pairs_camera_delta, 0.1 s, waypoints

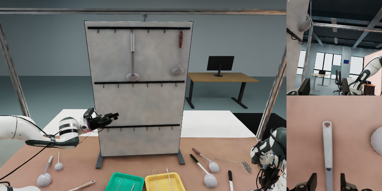R 788 589 1020, 2 96 30, 97 -9 22, 39. L -169 131 1013, 94 -32 -6, 4 28 -96, 51. Camera 1057, 0 -92 -38

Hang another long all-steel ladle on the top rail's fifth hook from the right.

R: position x=+0 y=+15 z=+2 rotation rx=-2.0 ry=-1.5 rz=-1.4 grip=+1 | L: position x=+24 y=-9 z=-18 rotation rx=+6.1 ry=+1.7 rz=+0.9 grip=-1
